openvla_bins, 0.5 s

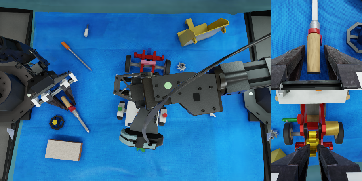R 29 -8 495, 2 -4 100, -99 -14 1, 9. L -231 53 646, 50 77 39, -79 59 -17, 26. Camera 657, 1 -23 -97

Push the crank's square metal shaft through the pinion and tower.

128 128 128 128 128 128 0 111 102 114 127 127 129 163
